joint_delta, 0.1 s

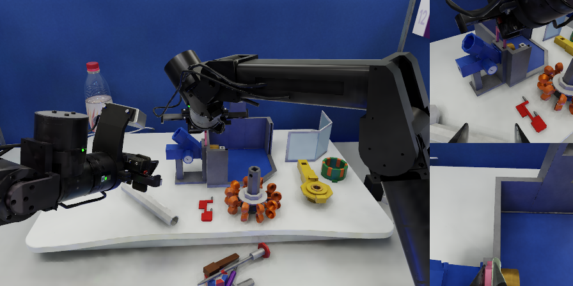R joints 44 117 110 -37 35 30, 461 4 144, 79 -1 -62, -1 -100 0, 4. L joints -30 56 34 4 0 2, 301 117 152, 79 -51 -34, -54 -84 1, 37. Camera -209 29 465, 88 -6 -48, -7 -100 0

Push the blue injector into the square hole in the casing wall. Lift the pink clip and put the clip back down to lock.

R500498492508499500496 L500500500500500500501
